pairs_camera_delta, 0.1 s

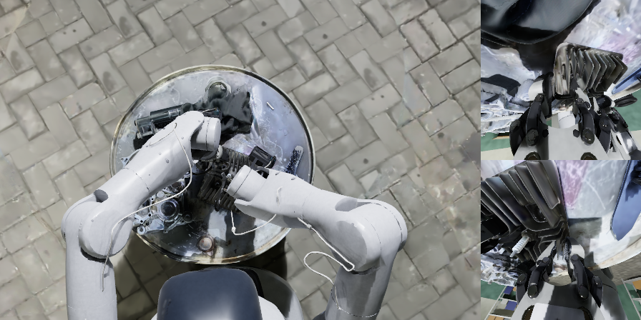R 6 97 1297, -9 11 99, 84 55 2, 16. L -75 6 1308, 10 27 96, 99 10 -13, 28. Camera 1331, 0 -17 -98

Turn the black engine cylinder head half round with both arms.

R: position x=+0 y=+0 z=-2 rotation rx=-0.4 ry=+0.0 rz=-0.1 grip=-16 | L: position x=+0 y=-1 z=-2 rotation rx=+0.1 ry=+0.0 rz=-0.1 grip=-28
